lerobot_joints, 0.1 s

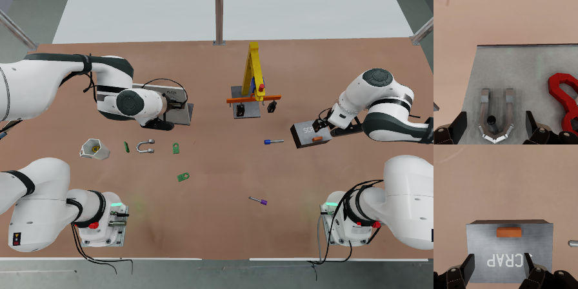R joints -100 58 106 -161 -67 113 -129, 328 -453 122, 1 -3 -100, -18 98 -3, 68. L joints -87 -9 53 -148 72 160 90, 428 224 179, 52 -9 -85, 14 99 -1, 77. Camera -53 19 935, 36 1 -93, -1 -100 -1
{"right_j1.pos": -100.3, "right_j2.pos": 58.3, "right_j3.pos": 105.8, "right_j4.pos": -160.7, "right_j5.pos": -67.4, "right_j6.pos": 113.4, "right_j7.pos": -129.0, "right_grip.pos": 76, "left_j1.pos": -87.3, "left_j2.pos": -9.2, "left_j3.pos": 52.9, "left_j4.pos": -148.3, "left_j5.pos": 72.1, "left_j6.pos": 160.0, "left_j7.pos": 89.7, "left_grip.pos": 87}

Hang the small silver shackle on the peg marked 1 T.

{"right_j1.pos": -100.3, "right_j2.pos": 58.3, "right_j3.pos": 105.8, "right_j4.pos": -160.7, "right_j5.pos": -67.4, "right_j6.pos": 113.4, "right_j7.pos": -129.0, "right_grip.pos": 77, "left_j1.pos": -87.5, "left_j2.pos": -5.2, "left_j3.pos": 52.9, "left_j4.pos": -146.9, "left_j5.pos": 73.2, "left_j6.pos": 161.1, "left_j7.pos": 86.4, "left_grip.pos": 88}
